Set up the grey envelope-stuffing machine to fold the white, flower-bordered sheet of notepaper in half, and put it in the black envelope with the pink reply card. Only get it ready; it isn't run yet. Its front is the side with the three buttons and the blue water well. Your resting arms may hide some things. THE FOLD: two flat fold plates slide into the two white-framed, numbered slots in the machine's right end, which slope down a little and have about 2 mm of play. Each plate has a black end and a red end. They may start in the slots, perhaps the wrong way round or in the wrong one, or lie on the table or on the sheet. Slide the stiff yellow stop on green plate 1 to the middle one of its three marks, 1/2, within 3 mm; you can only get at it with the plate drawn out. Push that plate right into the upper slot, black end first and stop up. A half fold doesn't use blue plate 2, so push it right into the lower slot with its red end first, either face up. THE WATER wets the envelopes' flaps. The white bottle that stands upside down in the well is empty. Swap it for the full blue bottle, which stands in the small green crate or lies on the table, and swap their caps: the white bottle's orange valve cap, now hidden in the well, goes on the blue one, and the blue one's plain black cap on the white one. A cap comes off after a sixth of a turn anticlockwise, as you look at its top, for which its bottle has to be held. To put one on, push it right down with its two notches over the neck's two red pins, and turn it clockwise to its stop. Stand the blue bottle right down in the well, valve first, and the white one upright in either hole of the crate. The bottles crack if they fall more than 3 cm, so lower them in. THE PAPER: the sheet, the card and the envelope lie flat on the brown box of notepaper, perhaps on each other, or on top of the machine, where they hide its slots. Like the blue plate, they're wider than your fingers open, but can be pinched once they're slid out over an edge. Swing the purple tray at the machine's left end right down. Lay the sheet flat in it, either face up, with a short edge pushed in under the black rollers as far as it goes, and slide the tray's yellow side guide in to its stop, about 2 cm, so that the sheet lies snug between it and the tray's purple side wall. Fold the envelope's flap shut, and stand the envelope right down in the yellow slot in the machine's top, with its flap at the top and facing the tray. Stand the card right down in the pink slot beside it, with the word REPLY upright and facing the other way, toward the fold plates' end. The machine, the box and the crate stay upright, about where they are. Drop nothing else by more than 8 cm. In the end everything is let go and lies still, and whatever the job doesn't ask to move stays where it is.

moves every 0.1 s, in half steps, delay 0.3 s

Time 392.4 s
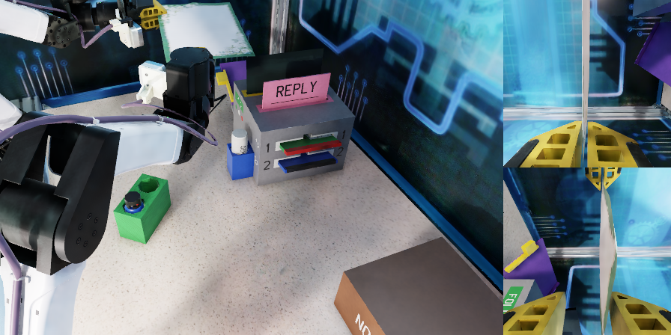C542 R477601431496505600502400505030 L457595479598501522498600502001

R497478462479518555500 L535472591516498495499
R498496460468524571500 L538476589518500497499
R498510450459532580506 L544482580524500499499
R495516442456538582506 L550488572528500502499
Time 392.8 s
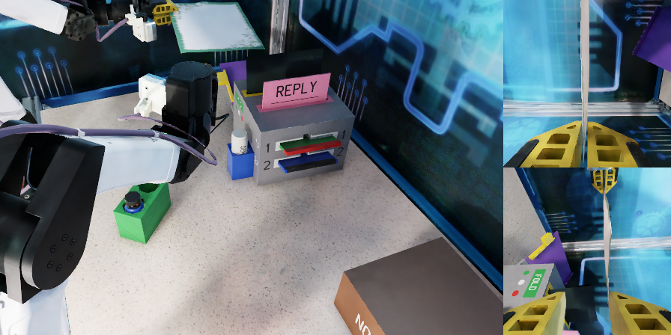C542 R479603422498513599515402513030 L462596494597503525497600500002

R492514434455544580505 L558492559535498504499
R490508425455550580500 L565496552539498506499
R487500415456556575500 L570500545542496506499
R486498403456560572500 L574502543543494508499
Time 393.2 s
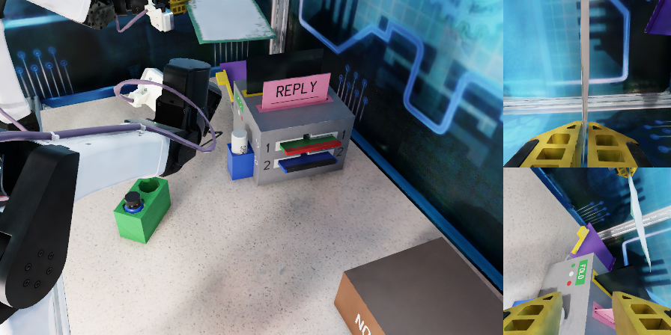C542 R478611415503538593554421530036 L470596507597502526496600508002

R484496390455564568505 L571504542543492508499
R483496381453568564505 L568504545543492508499
R480494368453572557505 L544502532532492506499
R476492359452576553500 L523502521522494503499
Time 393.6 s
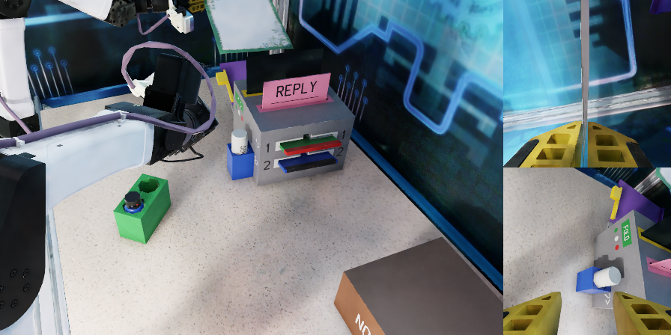C542 R475617402506562578585456528039 L481597513597501526492596526002

R473486348451578545500 L508500511514494502499
R474480343451578538500 L506498508508496501499
R478476352455572530500 L508498507507496500499
R481476363461564524500 L506500505
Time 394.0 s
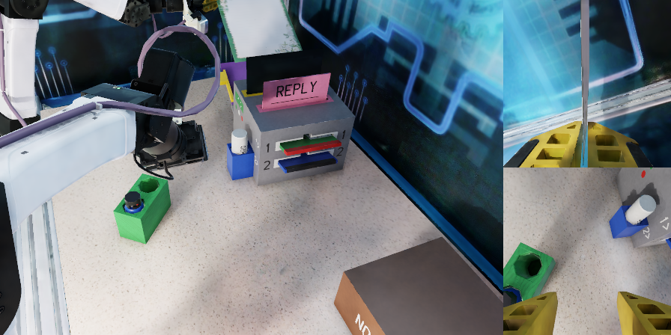C542 R472621384508582557599487504043 L486598517596500528489593536002

R488476402472546513500 L508500504
R494474438484528505500 L505500504
R500470466493514498500 L504498502
R502468479501508494500 L500494500
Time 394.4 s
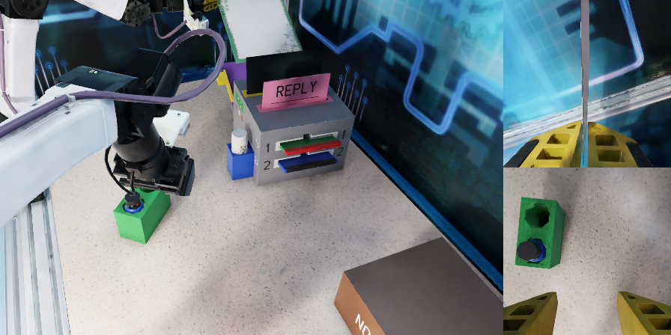C542 R468621367508593535597502475043 L486598517596500529488592538002

R504466485502504493500 L500496500
R503466488504504492500
R503468490504502492500
R502478493502500493500
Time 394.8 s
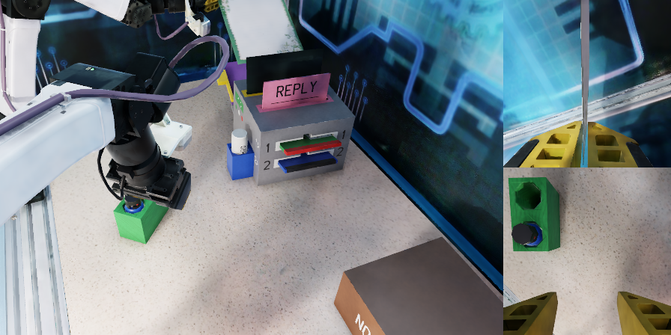C542 R468621363507595531595503469043 L486598518596500530488591539002

R501492494
R502502499
R500504500
R498504501
